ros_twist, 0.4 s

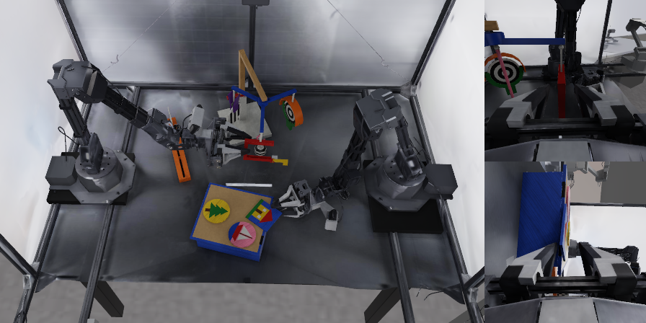R -131 -78 89, -38 92 -9, -6 8 100, 35. L -1 9 226, -5 -100 -1, -100 5 0, 40. Camera -742 4 1206, 57 1 -82, 3 -100 0

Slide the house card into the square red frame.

right_twist: {linear: {x: 0.001, y: 0.001, z: 0.001}, angular: {x: 0.00, y: 0.00, z: 0.00}}
right_gripper: {position: 0.034}
left_twist: {linear: {x: -0.001, y: 0.000, z: 0.000}, angular: {x: 0.00, y: 0.00, z: 0.00}}
left_gripper: {position: 0.040}
